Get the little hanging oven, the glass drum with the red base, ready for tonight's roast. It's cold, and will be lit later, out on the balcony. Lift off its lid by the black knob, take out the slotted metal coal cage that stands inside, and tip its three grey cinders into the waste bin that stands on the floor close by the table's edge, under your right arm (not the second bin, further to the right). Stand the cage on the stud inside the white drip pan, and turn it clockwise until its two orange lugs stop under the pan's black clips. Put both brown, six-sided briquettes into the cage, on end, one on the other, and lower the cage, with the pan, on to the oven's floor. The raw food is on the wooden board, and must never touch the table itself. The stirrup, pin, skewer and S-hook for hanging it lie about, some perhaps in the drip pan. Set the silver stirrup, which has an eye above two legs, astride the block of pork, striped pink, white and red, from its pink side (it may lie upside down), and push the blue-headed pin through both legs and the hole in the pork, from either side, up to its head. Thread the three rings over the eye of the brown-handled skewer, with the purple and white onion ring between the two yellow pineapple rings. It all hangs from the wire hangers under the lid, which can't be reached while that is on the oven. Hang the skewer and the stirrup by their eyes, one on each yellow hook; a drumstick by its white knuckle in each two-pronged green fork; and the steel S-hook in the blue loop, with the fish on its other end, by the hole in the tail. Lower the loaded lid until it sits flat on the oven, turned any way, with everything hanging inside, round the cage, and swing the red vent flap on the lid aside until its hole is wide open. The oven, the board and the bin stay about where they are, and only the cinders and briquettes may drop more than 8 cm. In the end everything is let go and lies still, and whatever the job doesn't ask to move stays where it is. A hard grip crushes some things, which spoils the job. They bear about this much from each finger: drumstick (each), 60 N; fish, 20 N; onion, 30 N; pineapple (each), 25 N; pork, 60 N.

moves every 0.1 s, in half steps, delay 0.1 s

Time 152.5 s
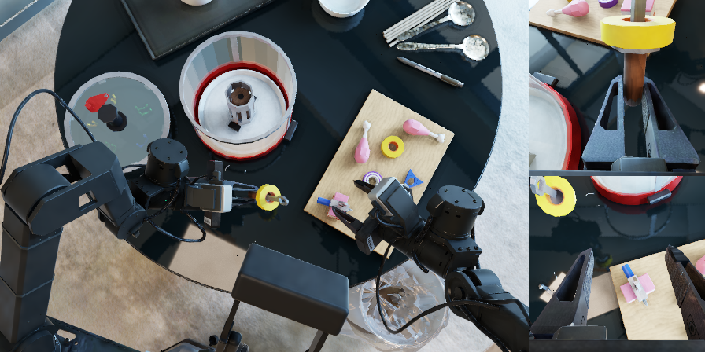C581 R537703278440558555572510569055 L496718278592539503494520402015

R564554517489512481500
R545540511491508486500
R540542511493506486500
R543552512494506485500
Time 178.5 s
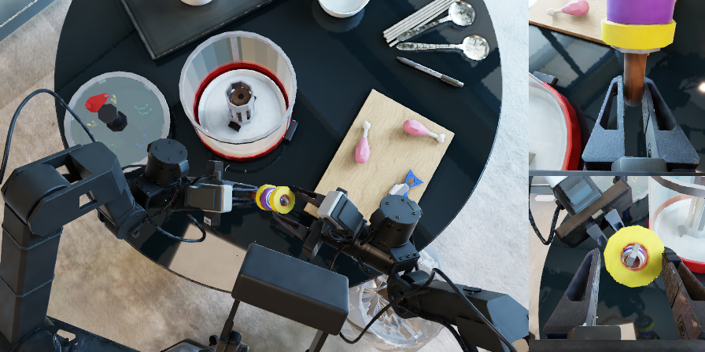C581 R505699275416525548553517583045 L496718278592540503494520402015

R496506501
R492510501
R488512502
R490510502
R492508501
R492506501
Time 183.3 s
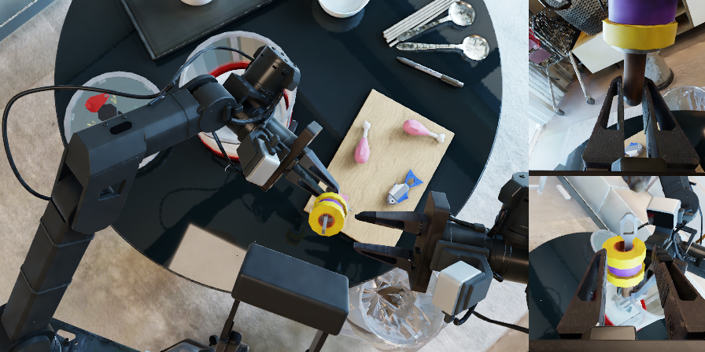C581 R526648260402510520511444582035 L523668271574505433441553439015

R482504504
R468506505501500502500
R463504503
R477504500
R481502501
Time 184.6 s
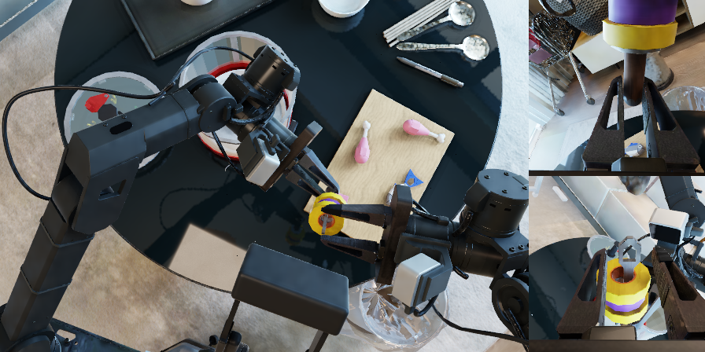C581 R516648262402509520511444582035 L523668271574504433441553439015

R497502499500498500465
R500500500500500500479
R501500502500500500484
R500500500500500500484
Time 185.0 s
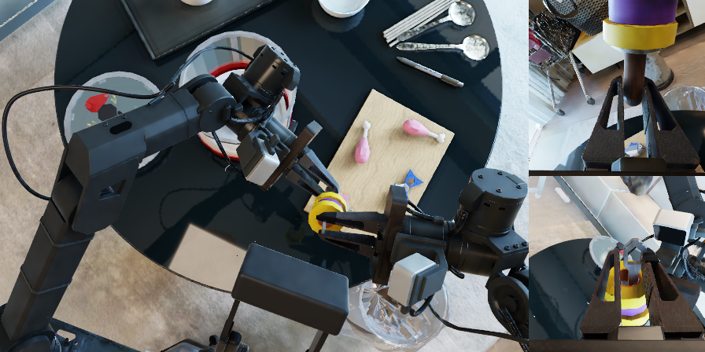C581 R515649262402509519510444582016 L523668271574504433442553439015

R500500500500500500484
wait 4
L500500500500500500514
L500500500500500500514
L500500500500500500512
hold
hold
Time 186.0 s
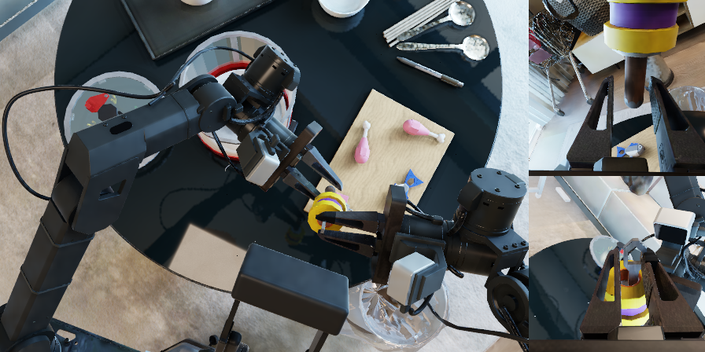C581 R515649262402510519510445583016 L523667271574504433442554439028

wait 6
L478498521
L456498542
L462500546
L465494538498486505500
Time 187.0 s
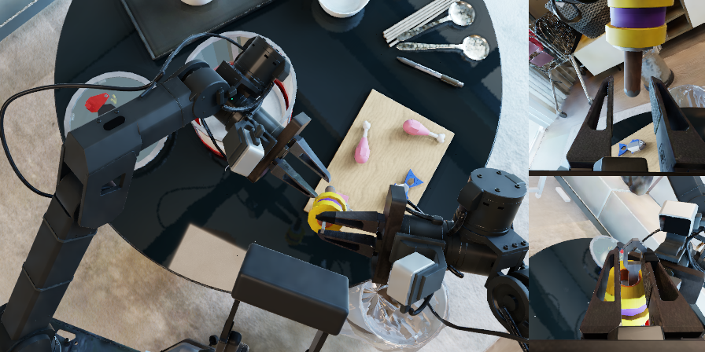C581 R515649262402510519510445583016 L517666276574504433442554439028

L461480532498476507500
L450462525501466508507
L451454518503460508507
L455460510501458508507
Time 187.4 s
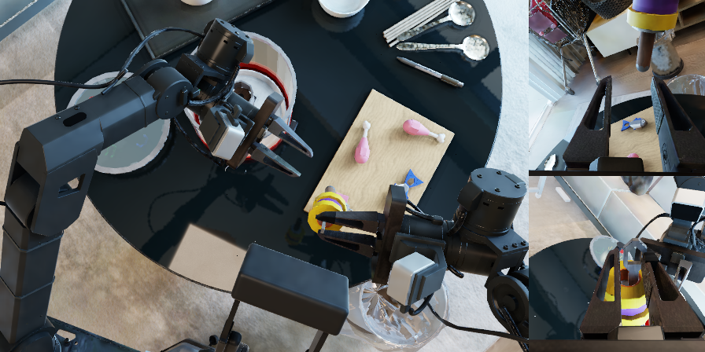C581 R515649262402510519510445583016 L511660282585507448452550428034

L455466510501458508500
L457470510501460508505
L459472511499460509500
L461476510497462510500
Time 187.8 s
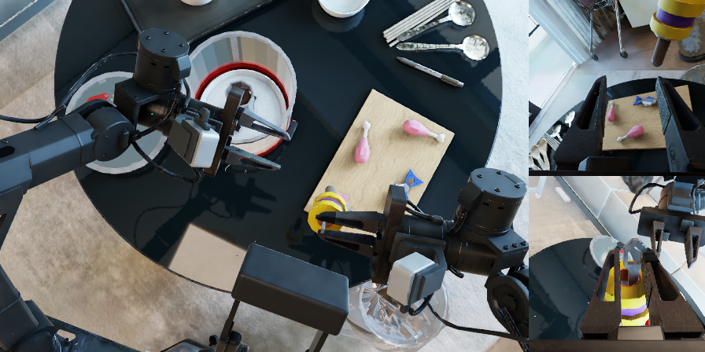C581 R515649262402510519510445583016 L504655285596513475472546416040

L462476508498462507500
L462482508496462506500
L462486506496462506500
L462492508494462507500
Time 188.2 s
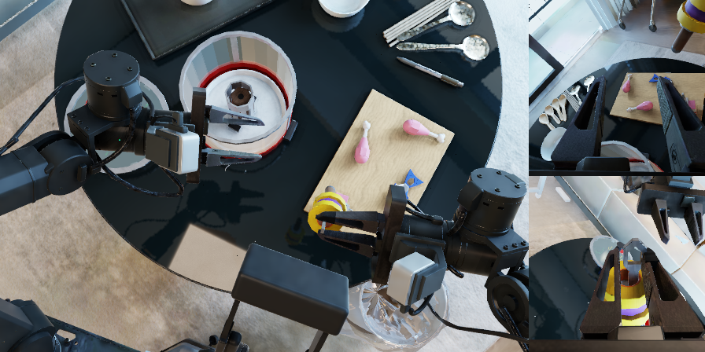C581 R515649262402510519510445583016 L496651289598520506497543410040

L464494507494464507500
L463498509493464505500
L462498508493462505500
L462502508491462505500
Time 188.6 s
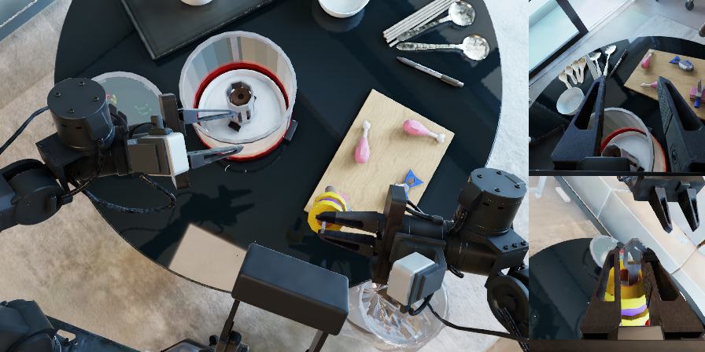C581 R515649262402510519510445583016 L490651292593524529518539410040

L463502505491464503500
L464508507492464503500
L464510507492464501500
L464514507490464502500
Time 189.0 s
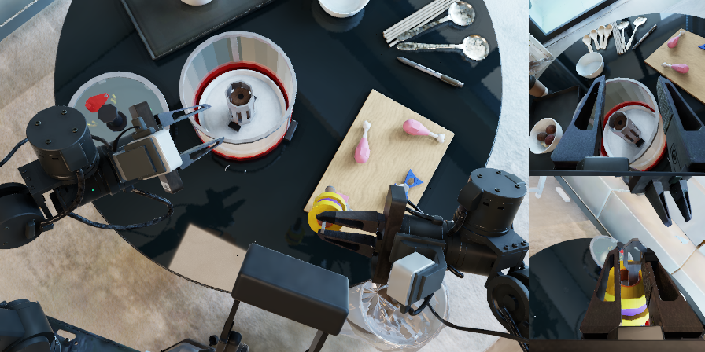C581 R515649262402510519510445583016 L481653295579530554544534417040

L464514507490464502500
L466518506489464500500
L467520508491464499500
L467526508491464499500
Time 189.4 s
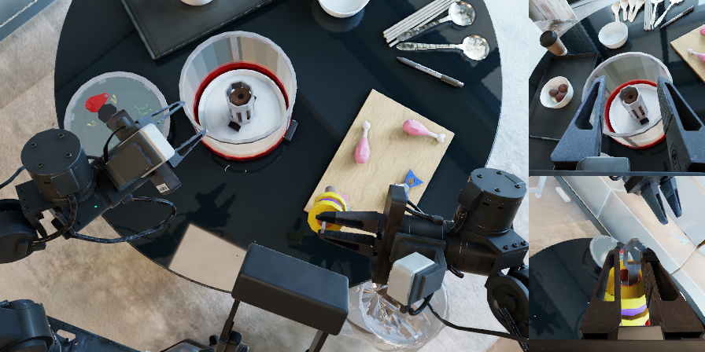C581 R515649262402510519510445583016 L475656298564534569563530428040

L467530508489464500500
L467534508489462500500
L467534508491462499500
L467540508490464497500
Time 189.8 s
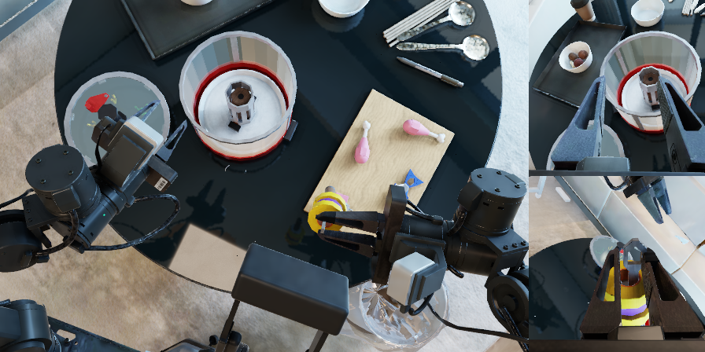C581 R515649262402510519510445583016 L466661301540538583583523449040

L465542509490464497500
L462544512491462499500
L462548514491460499500
L462552512491460499500
